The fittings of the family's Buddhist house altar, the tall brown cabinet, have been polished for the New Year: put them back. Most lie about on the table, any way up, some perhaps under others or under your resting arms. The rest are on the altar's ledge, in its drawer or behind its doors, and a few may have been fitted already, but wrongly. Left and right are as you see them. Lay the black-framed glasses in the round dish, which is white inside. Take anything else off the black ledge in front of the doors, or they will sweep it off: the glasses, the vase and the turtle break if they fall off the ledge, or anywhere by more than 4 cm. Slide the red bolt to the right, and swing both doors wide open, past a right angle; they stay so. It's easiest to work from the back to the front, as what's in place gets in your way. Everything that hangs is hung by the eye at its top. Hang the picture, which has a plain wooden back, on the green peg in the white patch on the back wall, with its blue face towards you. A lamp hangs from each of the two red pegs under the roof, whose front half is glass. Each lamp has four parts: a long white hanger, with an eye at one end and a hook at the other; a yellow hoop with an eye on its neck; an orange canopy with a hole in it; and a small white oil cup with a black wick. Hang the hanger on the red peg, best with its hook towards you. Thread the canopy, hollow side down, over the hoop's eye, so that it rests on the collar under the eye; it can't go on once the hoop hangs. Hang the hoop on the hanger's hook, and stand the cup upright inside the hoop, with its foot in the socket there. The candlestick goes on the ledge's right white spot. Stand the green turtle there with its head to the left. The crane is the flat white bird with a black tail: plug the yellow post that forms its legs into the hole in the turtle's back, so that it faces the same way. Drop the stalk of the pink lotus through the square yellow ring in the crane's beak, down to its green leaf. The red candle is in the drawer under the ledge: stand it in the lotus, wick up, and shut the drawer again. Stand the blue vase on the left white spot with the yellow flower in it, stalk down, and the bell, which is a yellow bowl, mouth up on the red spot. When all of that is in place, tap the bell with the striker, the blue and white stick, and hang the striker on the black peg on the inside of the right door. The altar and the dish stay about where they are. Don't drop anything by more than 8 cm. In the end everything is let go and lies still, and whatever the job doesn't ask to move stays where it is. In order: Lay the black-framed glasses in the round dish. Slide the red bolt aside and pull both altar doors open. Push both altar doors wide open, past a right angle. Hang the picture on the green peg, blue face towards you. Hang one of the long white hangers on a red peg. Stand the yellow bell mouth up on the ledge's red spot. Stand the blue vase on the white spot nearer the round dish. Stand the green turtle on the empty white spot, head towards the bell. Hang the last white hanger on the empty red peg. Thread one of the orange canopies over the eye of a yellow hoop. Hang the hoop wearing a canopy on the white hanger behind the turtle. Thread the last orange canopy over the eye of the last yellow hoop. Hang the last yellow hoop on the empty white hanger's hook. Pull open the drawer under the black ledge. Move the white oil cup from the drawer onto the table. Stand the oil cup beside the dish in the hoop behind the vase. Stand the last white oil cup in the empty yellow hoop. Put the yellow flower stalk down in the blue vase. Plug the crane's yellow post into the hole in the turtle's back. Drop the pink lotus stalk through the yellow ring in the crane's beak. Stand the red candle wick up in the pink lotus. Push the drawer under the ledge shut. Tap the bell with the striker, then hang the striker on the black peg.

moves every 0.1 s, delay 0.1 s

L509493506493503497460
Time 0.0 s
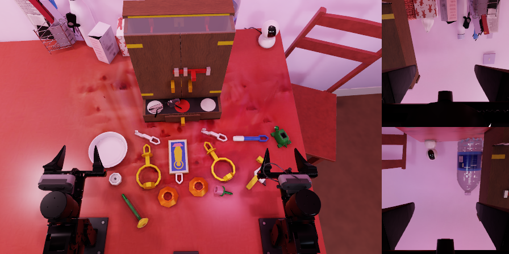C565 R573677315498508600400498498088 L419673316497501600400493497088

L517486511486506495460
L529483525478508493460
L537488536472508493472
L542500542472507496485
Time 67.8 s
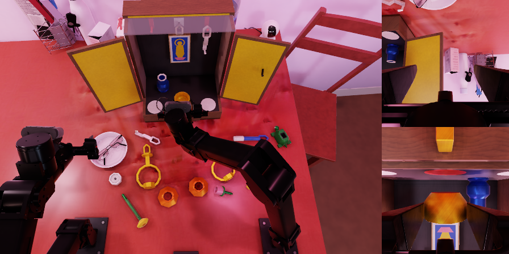C565 R495690367494535593400500493056 L421662319499565576400499499086

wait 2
R500503500
R500506500
R500507500
R500510499
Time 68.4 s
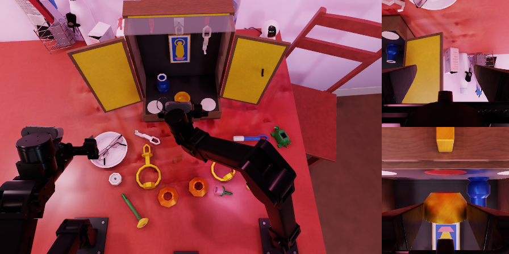C565 R495690367494535594400499494056 L421662319499565576400499499086

R500512499
R499511499
R499510500
R499510499
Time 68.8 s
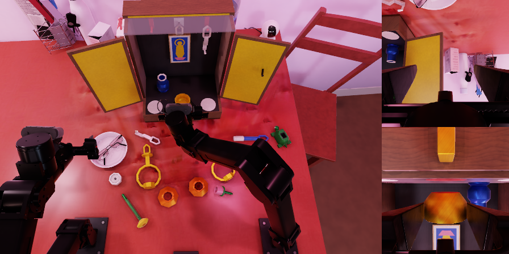C565 R495693367494535594400499494056 L421662319499565576400499499086

R499510499
R499510499
R499510499
R499510499
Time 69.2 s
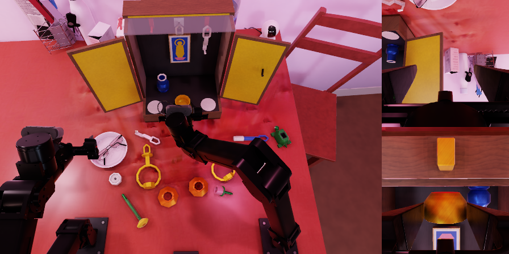C565 R495695367494534594400499494056 L421662319499565576400499499086

R499511499
R499511499
R499510498
R499509498
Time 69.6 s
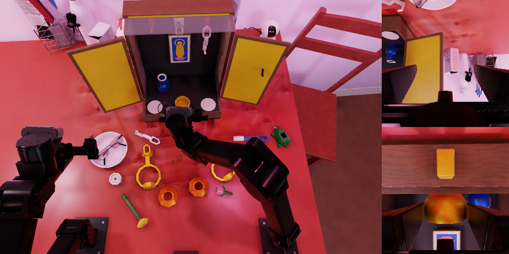C565 R495697367494534594400499494056 L421662319499565576400499499086

R499509498
R499509498
R499509498498499498490
R500500500500500500490
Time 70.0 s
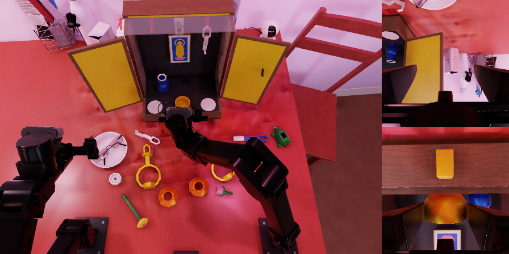C565 R495697367494533594400498495056 L421662319499565576400499499086

hold
hold
hold
R500501500500500500525
R500501500500500500525
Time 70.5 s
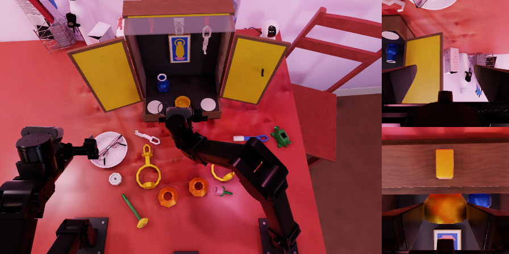C565 R495697367495533594400498495057 L421662319499565576400499499086

R500501500500500500521
hold
hold
hold
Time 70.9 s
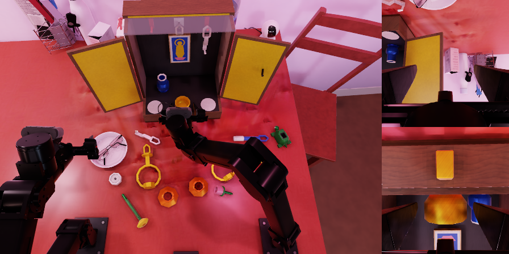C565 R495697367495533594400498495079 L421662319499565576400499499086

hold
R500492491
R501485482
R499476482499497500475
R497473487498495499475
R488479507494484496486
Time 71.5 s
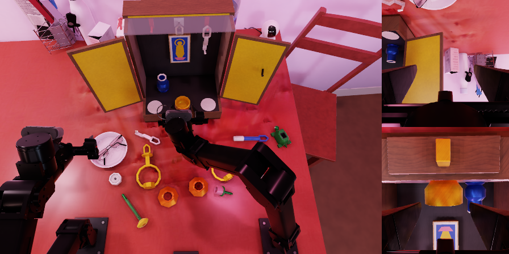C565 R495691362492533594400498493063 L421662319499565576400499499086

R478486524490474494500
R476487533490468493500
R478488531491466493500
R478491525493464494500
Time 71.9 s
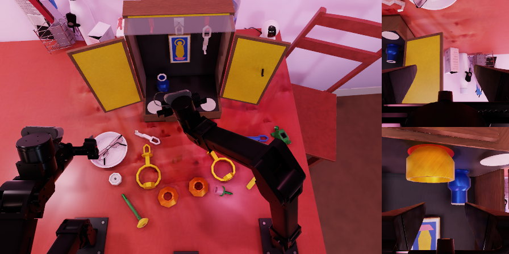C565 R488684371467543584407500464055 L421662319499565576400499499086

R479489523494464495500
R483490520496469497500
R485494516497475498500
R490499507498485498500
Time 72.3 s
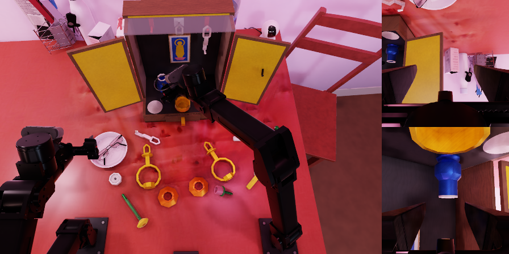C565 R482680382440549563427499431055 L421662319499565576400499499086

R495502499499493498500
R497500497500497499500
R497497499
R497497499
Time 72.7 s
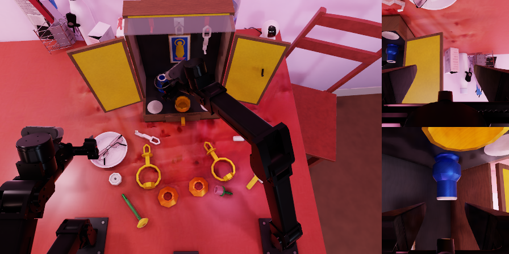C565 R481681383436551557433499426055 L421662319499565576400499499086

R498498499
R498498498
R497498499
R497498499
R498498499
R498497499
R497497498
R498497499
R498498499
R498497499
R498497499
R498497499
R498497499
R498497499
R498498499
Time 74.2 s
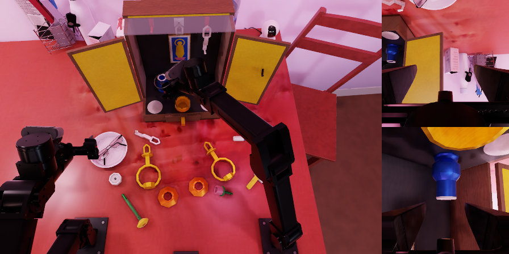C565 R480681383435551556434499425055 L421662319499565576400499499086

hold
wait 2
R494507504
R489515509
R489518509
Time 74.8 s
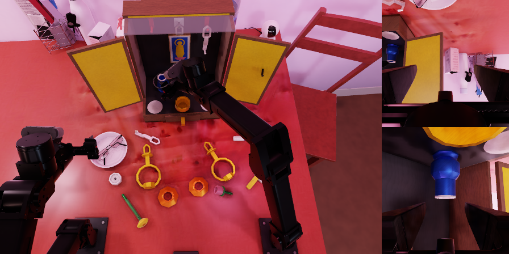C565 R479680384435551556434499425055 L421662319499565576400499499086

R491515508
R492509509501502501500
R492508509
R496506506
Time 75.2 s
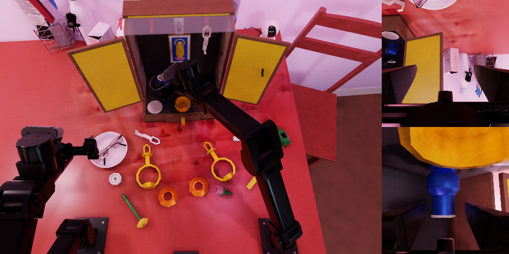C565 R475687386435552555435499424055 L421662319499565576400499499086

R500501504
R501497504
R501498503
R502500503500502501460
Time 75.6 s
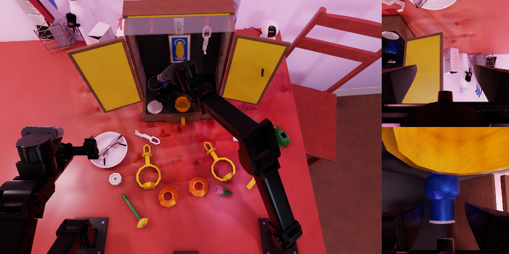C565 R474689387435551556435499424055 L421662319499565576400499499086

R502500502500502500460
R502501502500501500460
R501501501500501500470
R501501501500501500469
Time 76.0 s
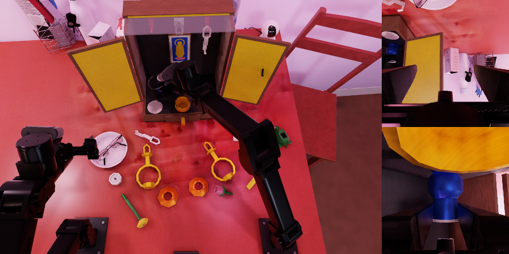C565 R474688387435551556434499425032 L421662319499565576400499499086

R501501501500501500469
R501484501
R502466500
R501469501
R500477502502500502490
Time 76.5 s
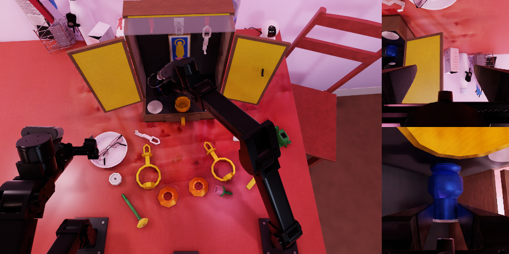C565 R474685387436554555434498425032 L421662319499565576400499499086

R500488502
R500492501
R500490502502500502490
R500490502503500502490
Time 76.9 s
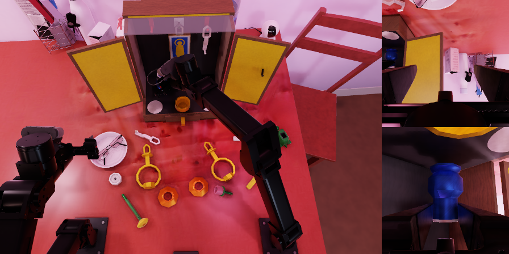C565 R474683387436554555434498425032 L421662319499565576400499499086

R500490502503500502490
R499490502503500502490
R499488503503500502490
R500488503503500502490
R499488503503500502490
R499488503503500502490
R499488503503500502490
R500489502503500502490
R500488502503500502490
R499489502502500502490
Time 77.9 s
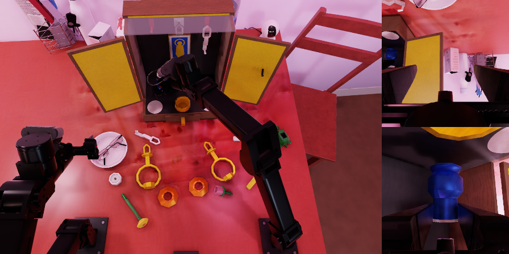C565 R474683387436553555434498425032 L421662319499565576400499499086

R500490502
R500490502
R500492502
R500492501
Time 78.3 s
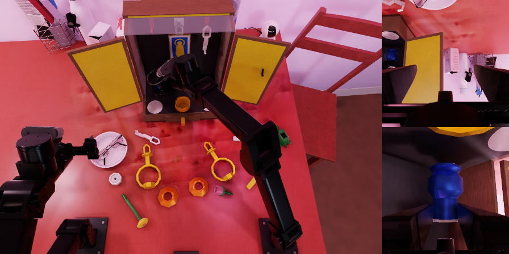C565 R474682387436553555434498425032 L421662319499565576400499499086

R500492501
R500492501
R500492502
R500492502
R500492501
R500493501
R500493501
R495493490501492501490
R489493478501484500490
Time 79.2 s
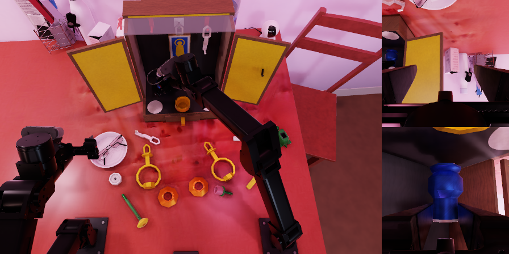C565 R474682387435553555435499424032 L421662319499565576400499499086

R484497460501472500490
R481500448501465500490
R483500450501467501490
R488499457502472502490
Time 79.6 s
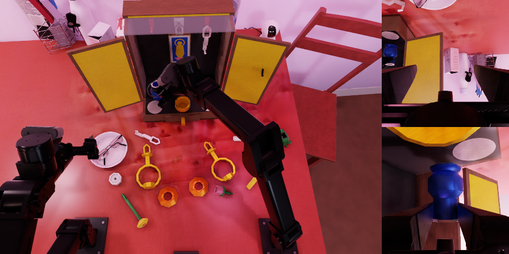C565 R469683373421554531462498407032 L421662319499565576400499499086

R494496475502484503490
R497494489502492502490
R499493497501497502490
R499493498
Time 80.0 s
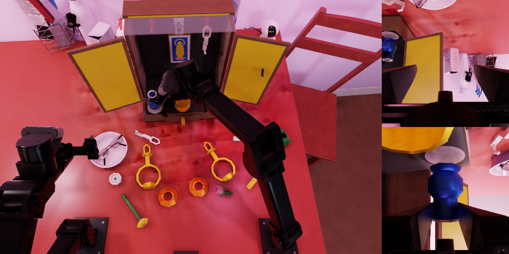C565 R467684366417553517479498402032 L421662319499565576400499499086

R499493498
R499493498
R499494498
R499494498
R499494498
R499494498
R499494498
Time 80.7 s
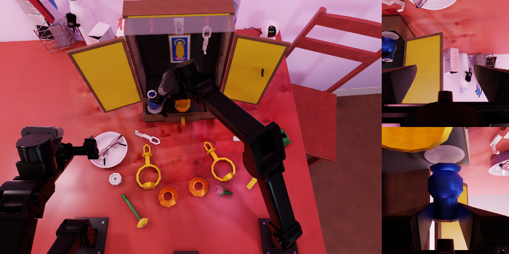C565 R467684365416552516480498402032 L421662319499565576400499499086

R500494499
R500495500
R500496500
R500498500
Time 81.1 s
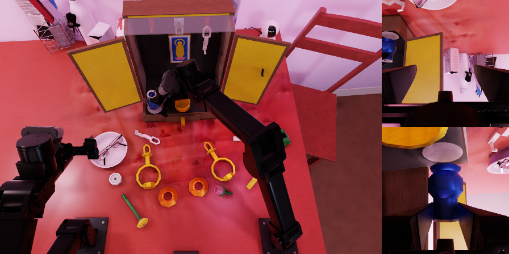C565 R467683365416551515481498402032 L421662319499565576400499499086

R500497501
R500497500
R500498500
R500498500
R500498500
R500498500
R500498500
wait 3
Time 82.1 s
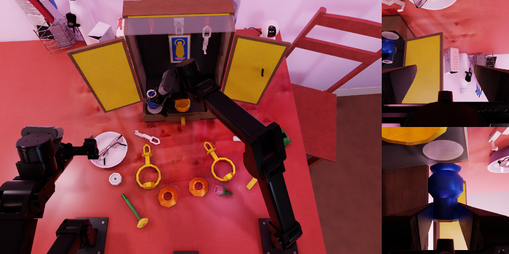C565 R467682365415551515481498402032 L421662319499565576400499499086

hold
R500503500
R501506501
R501506501
R501507501
R500509500
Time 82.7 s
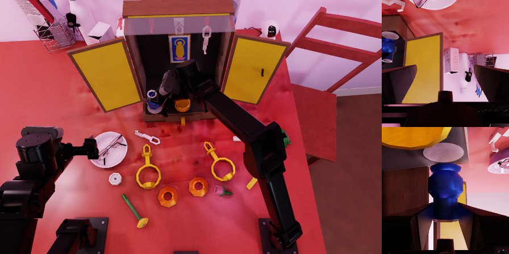C565 R467683365415551516481498402032 L421662319499565576400499499086

R500509500
R500509500
R500510500
R500510501
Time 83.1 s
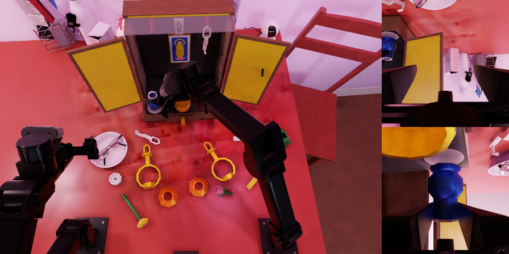C565 R467685365415550516481498402032 L421662319499565576400499499086

R500510501500500499490
R500512501
R500513501
R500513501
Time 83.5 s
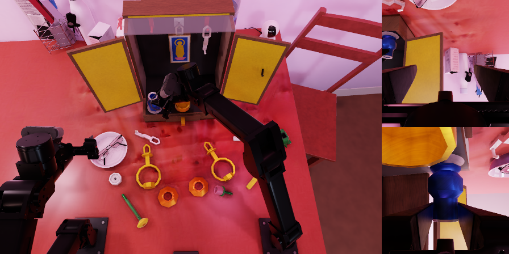C565 R467687365415550516481499402032 L421662319499565576400499499086

R501514501
R501512501
R501510501
R500509501
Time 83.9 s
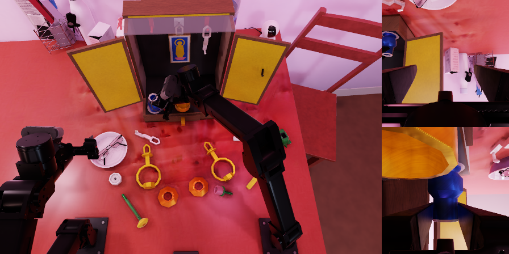C565 R467688365415550516481499402032 L421662319499565576400499499086

R500509500
R501509500
R501509500
R501509500
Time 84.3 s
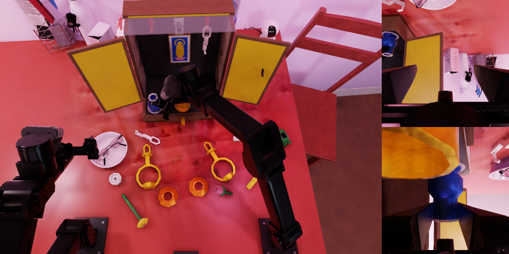C565 R467688365415550516481499402032 L421662319499565576400499499086

R501509500
R501509500
R501508500
R500500500500500500490
hold
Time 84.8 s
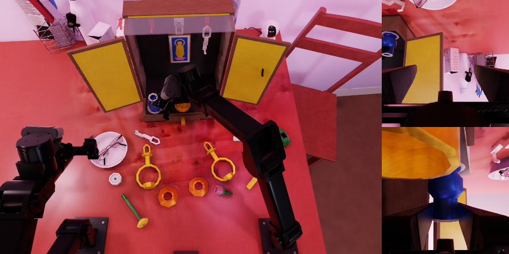C565 R467688365414549516482499402032 L421662319499565576400499499086

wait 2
R500501500500500500525
R500501500500500500525
R500501500500500500521
R501502499
R501502499
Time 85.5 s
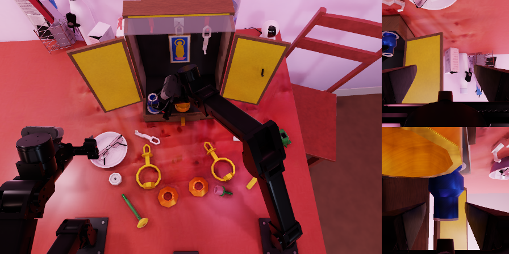C565 R467688365414549516482500402055 L421662319499565576400499499086

hold
hold
R509491498 L503499500497506504460
R517481496 L505498499495511508460
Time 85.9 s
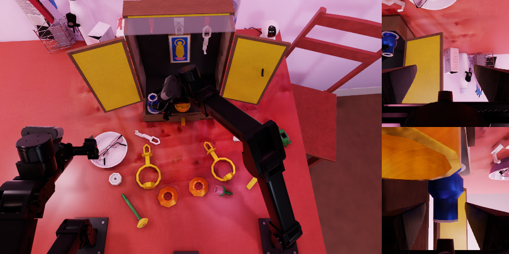C565 R467688365414549516482500402056 L421662319499565576400499500080

R528476492499502498509 L512504503490519514463
R534477489498504497509 L517511507487524517483
R543488482495509493506 L521517510485528519494
R551498479493513491500 L523517511486529519500
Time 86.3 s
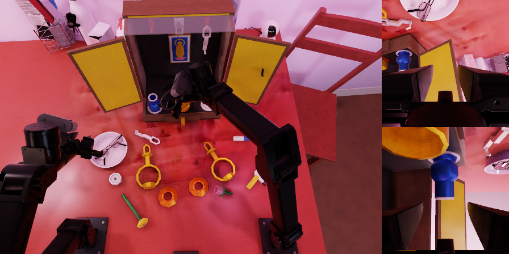C565 R478680362416551518478499402064 L426665321504575566404484525037

R555504479493515489500 L525518512486530518500
R556506481493516489500 L525520512487529518500
R557510482493516489500 L526522511488530518500
R557511484493516489500 L527522511488530518500
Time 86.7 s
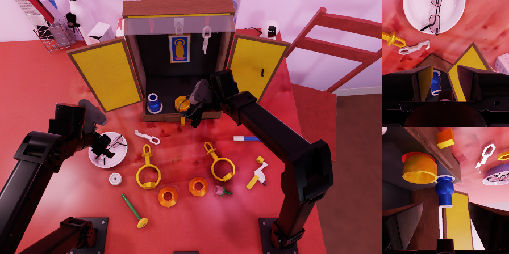C565 R495681355425561526464495407065 L434671325508586551422473557037

R558513486492516489500 L528524511488530517500
R558513486492516489500 L528526510489531517500
R559514487491515489500 L527528509489531516500
R559514488491515489500 L527528509489531516500
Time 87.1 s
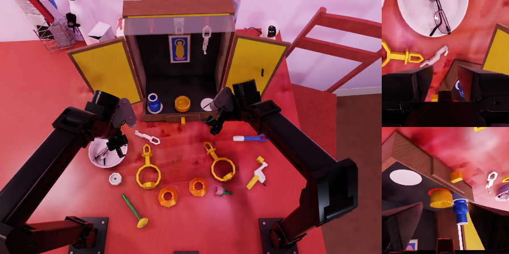C565 R517685349439572533446493416065 L445681330505594534457471586037

R560513489490515489500 L527532508488532516500
R560512489490514489500 L527534508488532516500
R560511491489514490500 L524537509487532515500
R560511491488514490500 L521539510487532514500
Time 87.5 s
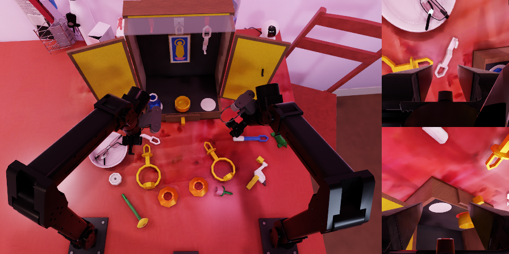C565 R539689346455583534430492429065 L456693334496598520499480598037

R560510492487513490500 L514535510488527511500
R559509494486513490500 L509529508490522509500
R559511493485512490500 L503515504494513506500
R558512491484511490500 L500506498496506503500
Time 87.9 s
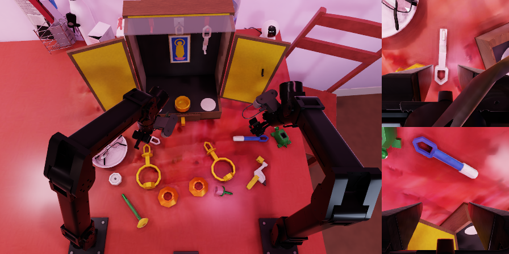C565 R564693344473593526416490447065 L463707340487599510535495593037

R557516488482510488500 L499502496497502501500
R555520486481509486500 L499502496497501501500
R542521484482506485500 L499502496497500501500
R531520483485504485500 L499502495
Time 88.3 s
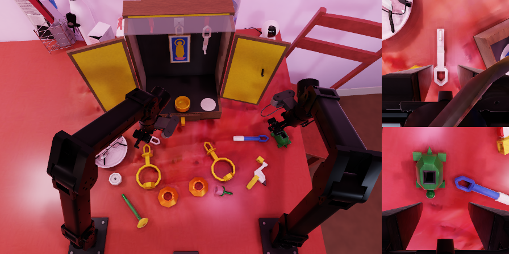C565 R583699343487598511409492459065 L463707341486599510538496592037

R516510488491502491500 L499503495497500501500
R507502493496501496500 L499503495497501501500
R502499495 L499503495
R501498496 L499503495
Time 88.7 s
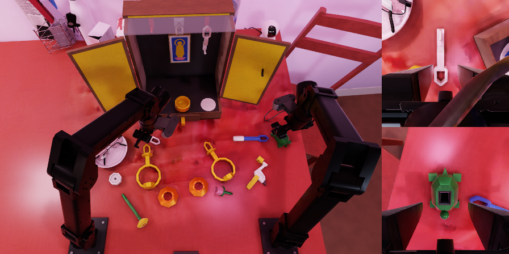C565 R590705339498600500408499462065 L463707341486599510538496592037

R501498496 L499503495
R502498496 L499503495
R502498495 L499503496
R501499495 L500502497
R501498496
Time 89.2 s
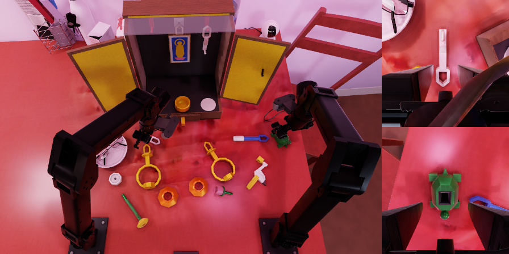C565 R590705339498600500408499462065 L462707340486599508539498592037

R501498496 L501501498
R501498496
R501498496
R501498496
R501498496
R501498496
R501499497
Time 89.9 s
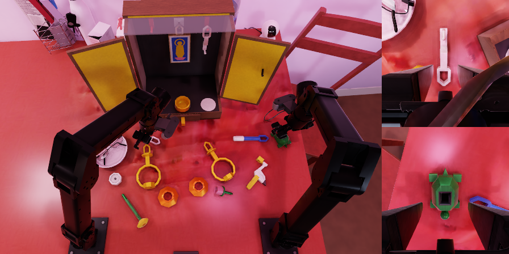C565 R590704339499600500407499462065 L463707339486599507539499592037

R501499498
hold
hold
R500510500 L499508501
R500520500 L498516501
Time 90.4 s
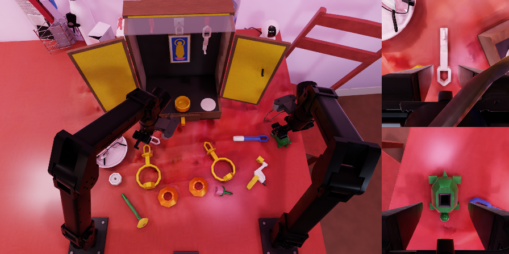C565 R591705339499600499407499462065 L463708339486599507539499592037

R500524501 L498519501
R500521501 L498516502
R500517502 L499512503
R500517501500499499500 L498512502
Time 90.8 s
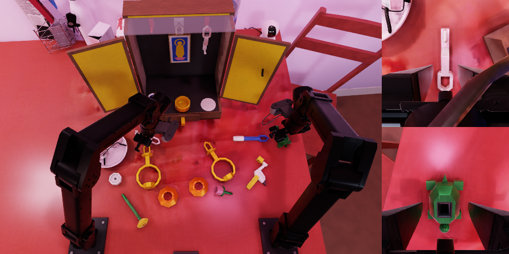C565 R591711338499600498407499462065 L462713339485599507539500592037

R500511501 L499507502
R499505501 L499503502
L499501502
hold
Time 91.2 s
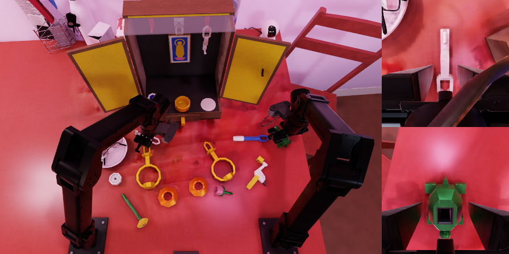C565 R591715339500600498408499462065 L462716339485599507539499592037

R500502500500500500460 L499500501501500500464
R500502500500500500460 L499501501500500500464
R500501499500500500460 L499500501500500500479
R500501499500500500460 L499500501500500500490
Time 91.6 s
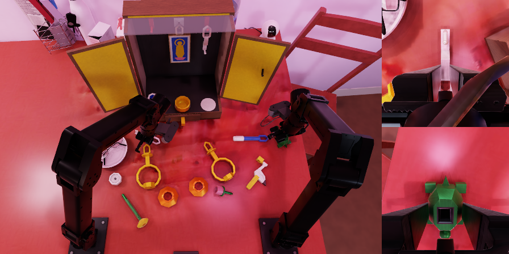C565 R591715339500600499408499462044 L462716339486599507539499592012

R500501499500500500460 L499500500500500500490
R500501499500500500460 L499500501500500500490
R500491499 L499482500
R500481499 L499465500
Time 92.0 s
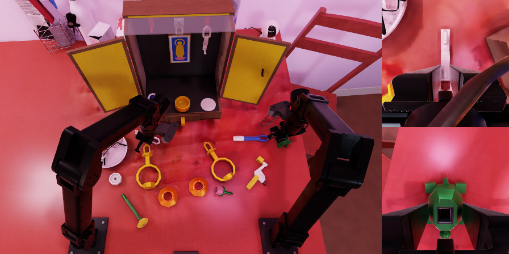C565 R591715339500600499408499462044 L462716339486599507539499592012

R500483499 L499471500
R500488501 L498487499
R500495501 L497499498
R500495502
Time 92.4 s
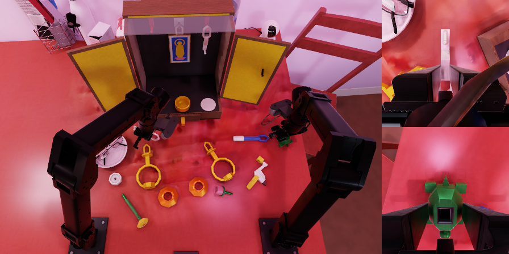C565 R590712338500600498408499462044 L462708340486599507539499592012

R500496502
R500496502
R500495502
R500495502
R492487503502495500490 L505489502505496499490
R483479503502491499490 L510478505510493498490
R469467502503484498490 L515462510518486495490
